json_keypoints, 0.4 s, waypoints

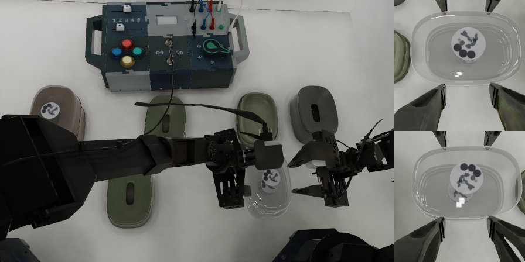R 189 -280 73, 0 56 -83, 100 0 0, 47. L 191 -170 74, -1 -55 -83, -100 0 2, 48. Camera 4 -2 767, 39 -9 -92, -4 -100 8
{"right": {"points": [188.7, -347.1, 172.8, 155.3, -280.1, 73.2, 222.6, -280.2, 73.3]}, "left": {"points": [192.3, -103.9, 174.1, 156.5, -170.0, 74.6, 224.7, -170.1, 73.4]}}

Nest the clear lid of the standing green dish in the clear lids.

{"right": {"points": [182.2, -351.4, 148.0, 145.7, -282.2, 51.0, 212.3, -281.8, 49.2]}, "left": {"points": [184.0, -112.4, 154.6, 148.2, -180.1, 56.1, 216.4, -181.6, 56.0]}}
